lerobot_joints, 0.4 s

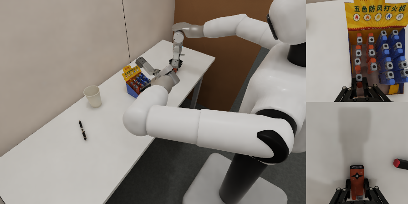R joints 91 20 -130 -28 21 -26 63, 578 -316 15, 4 -5 -100, 85 53 1, 24. L joints -86 22 104 -89 -124 2 62, 560 40 85, 67 -1 -74, -1 -100 0, 12. Camera 64 535 750, 44 -51 -74, -77 -64 -1
{"right_j1.pos": 91.1, "right_j2.pos": 19.9, "right_j3.pos": -129.9, "right_j4.pos": -27.9, "right_j5.pos": 21.3, "right_j6.pos": -25.5, "right_j7.pos": 63.1, "right_grip.pos": 34, "left_j1.pos": -85.5, "left_j2.pos": 21.6, "left_j3.pos": 103.9, "left_j4.pos": -88.6, "left_j5.pos": -124.2, "left_j6.pos": 1.8, "left_j7.pos": 62.3, "left_grip.pos": 16}

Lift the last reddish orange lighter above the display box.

{"right_j1.pos": 92.0, "right_j2.pos": 20.1, "right_j3.pos": -129.9, "right_j4.pos": -28.4, "right_j5.pos": 21.5, "right_j6.pos": -25.4, "right_j7.pos": 64.2, "right_grip.pos": 0, "left_j1.pos": -86.8, "left_j2.pos": 21.1, "left_j3.pos": 106.2, "left_j4.pos": -88.5, "left_j5.pos": -125.6, "left_j6.pos": 0.4, "left_j7.pos": 61.3, "left_grip.pos": 0}
